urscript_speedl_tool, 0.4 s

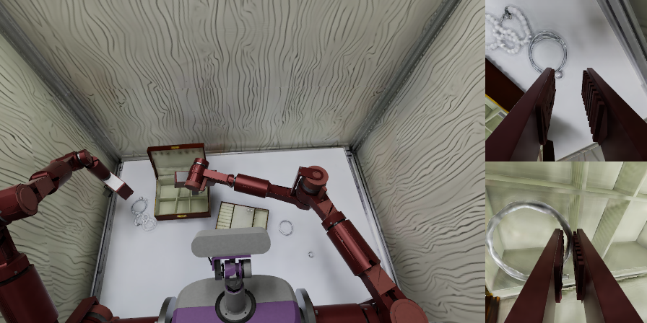R -228 1067 466, -28 95 13, -95 -26 -17, 6. L -504 1020 420, 0 100 0, -82 0 57, 20. Camera 1142, -1 87 49, 100 1 0

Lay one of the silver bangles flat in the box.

speedl(in_tool([0.009, -0.011, 0.052, 0.00, 0.00, 0.00]), a=5) # right
rq_move(255) # right
speedl(in_tool([0.000, 0.000, 0.000, 0.00, 0.00, 0.00]), a=5) # left
rq_move(202) # left
